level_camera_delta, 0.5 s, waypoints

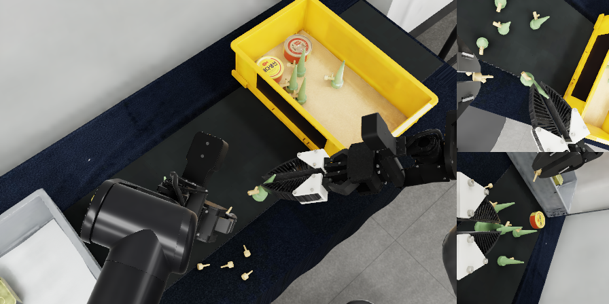R 82 950 413, -84 54 9, 17 11 98, 14. L -8 884 319, 32 89 33, 88 -15 -45, 12. Camera 1117, 0 89 45, 100 0 0

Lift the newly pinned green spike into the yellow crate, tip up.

R481464432514449535486 L506512462471501496488
